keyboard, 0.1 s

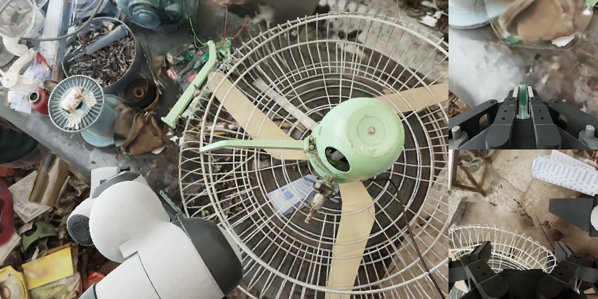R 540 822 51, 1 100 1, -4 1 -100, 85. L -421 1116 168, -2 91 42, 100 0 6, 10. Camera 1140, -15 96 22, 99 15 0

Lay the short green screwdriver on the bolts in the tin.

L> x10
